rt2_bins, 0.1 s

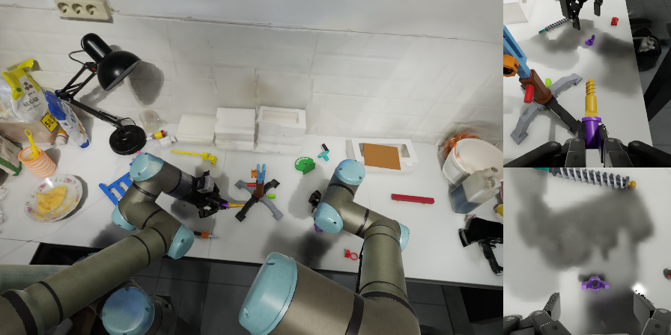R 352 -281 89, 1 1 -100, -71 -70 -2, 80. L 334 69 186, 10 -58 -81, -99 -2 -11, 15. Camera -96 -38 1053, 56 2 -83, 6 -100 2

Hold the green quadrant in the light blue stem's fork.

0 136 127 128 129 126 139 25 128 128 128 128 128 128 255
